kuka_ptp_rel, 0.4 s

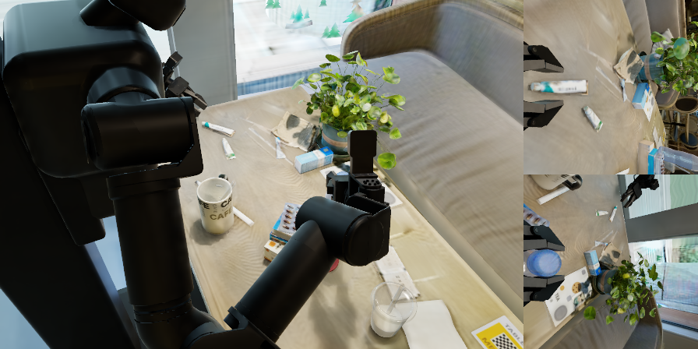R joints 6 -43 -4 -128 -21 38 57, 392 -177 267, 32 81 -50, 93 -37 0, 32. L joints 8 75 -60 -61 66 -56 -39, 257 465 69, 58 -64 -50, -74 -67 -1, 36. Camera -25 -693 899, 29 66 -70, 91 -40 0

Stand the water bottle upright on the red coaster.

R: PTP_REL {A1 5.98, A2 1.50, A3 0.79, A4 3.54, A5 3.59, A6 -8.69, A7 -0.58}
R: GRIP(18.8)
L: GRIP(35.6)
